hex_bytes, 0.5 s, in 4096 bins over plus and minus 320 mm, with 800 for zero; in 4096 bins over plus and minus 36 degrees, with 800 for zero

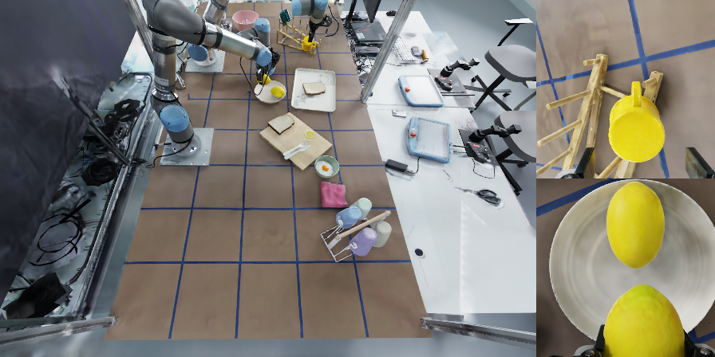R -26 915 1185, 0 100 0, -34 0 -94, 57. L 285 862 1561, 0 86 51, -21 50 -84, 78. Camera 1010, 0 87 49, 100 -1 0

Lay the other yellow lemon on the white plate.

80080286F800800800CF48008008008008008001D6
